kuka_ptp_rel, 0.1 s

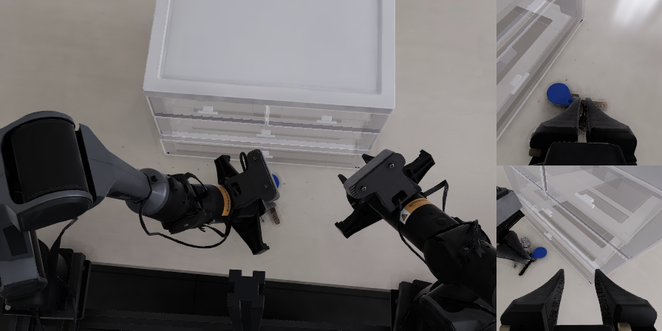R joints 46 50 -3 14 -6 -26, 182 -162 124, 64 47 -61, 68 -71 18, 40. L joints -70 107 -31 -9 -20 4, 150 -31 23, 29 -55 -79, -89 -46 0, 5. Camera -131 -27 978, 34 3 -94, 9 -100 0

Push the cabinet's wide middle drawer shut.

L: PTP_REL {A1 -0.03, A2 -0.04, A3 -0.04, A4 -0.08, A5 0.07, A6 0.05}
L: GRIP(0.0)
